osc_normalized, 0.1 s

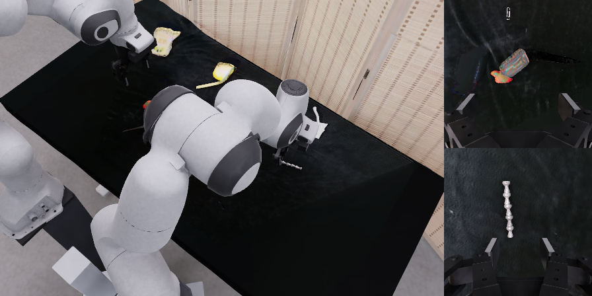R 564 -302 69, 1 -3 -100, -98 -18 -1, 44. L 440 194 236, 0 0 -100, -100 0 0, 85. Camera -70 -540 1130, 43 33 -84, 60 -80 0

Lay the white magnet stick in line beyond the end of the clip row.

[0.015, -0.024, -0.036, 0.002, 0.003, 0.008, -0.04, 0.000, 0.000, 0.000, 0.000, 0.000, 0.000, -1.00]
